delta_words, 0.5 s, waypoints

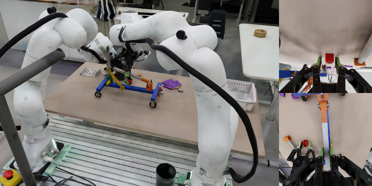R -63 681 1225, -5 100 2, -32 0 -95, 15. L -69 810 1355, 57 77 -29, 46 0 89, 39. Camera 829, 0 55 83, 100 0 0

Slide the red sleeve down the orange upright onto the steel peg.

R right 0 tipaway 0 close 15 L right 2 away 1 tipaway 0 close 38
